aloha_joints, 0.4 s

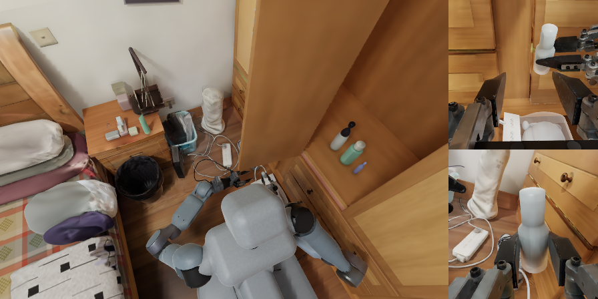R joints -118 63 25 126 -4 4 34, 333 -313 376, 97 -22 -14, -15 -91 38, 27. L joints 31 -65 33 -91 -34 3 36, 361 -231 387, -2 -99 -16, -100 2 1, 46. Camera -100 143 1632, 47 -21 -86, -40 -92 0
[0.538, -1.128, 0.578, -1.585, -0.591, 0.053, 0.627, 0.46, -2.051, 1.108, 0.442, 2.201, -0.067, 0.075, 0.600, 0.27]

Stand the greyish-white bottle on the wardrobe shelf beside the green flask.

[0.465, -1.092, 0.520, -1.551, -0.675, 0.029, 0.763, 0.02, -2.126, 1.211, 0.477, 2.271, -0.169, 0.112, 0.780, 0.00]
